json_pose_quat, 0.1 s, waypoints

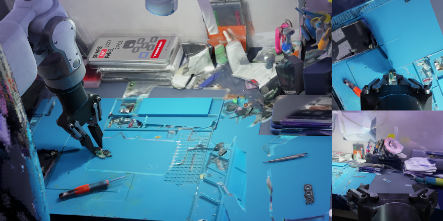R 424 -217 115, 95 16 -27, 17 -99 1, 102. L 639 345 12, 0 0 -100, 92 -40 0, 18. Camera -114 -196 852, 67 33 -66, 24 -94 -23
{"right": {"position": [0.424, -0.217, 0.115], "rotation": [0.047, -0.794, -0.071, -0.602], "gripper": 0.102}, "left": {"position": [0.639, 0.345, 0.012], "rotation": [0.001, 0.835, 0.550, 0.002], "gripper": 0.018}}

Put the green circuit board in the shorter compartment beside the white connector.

{"left": {"position": [0.639, 0.345, 0.023], "rotation": [0.000, 0.840, 0.542, 0.003], "gripper": 0.011}}
